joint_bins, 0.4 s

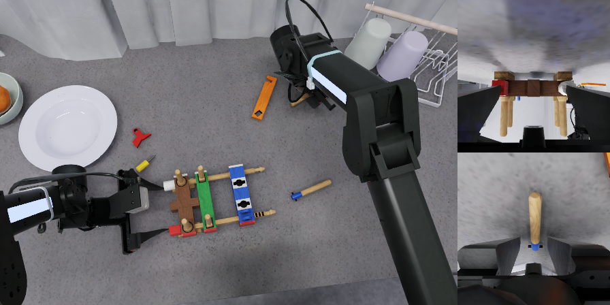R joints 0 164 134 -49 30 71, 548 -340 14, 13 -49 -86, 96 28 -2, 37. L joints 1 140 76 -28 60 97, 358 94 31, -9 -86 -51, 99 -10 0, 88. Camera 157 6 756, 36 -11 -92, -29 -96 1

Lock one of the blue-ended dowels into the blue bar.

128 126 124 132 128 128 0 128 128 128 128 128 128 255
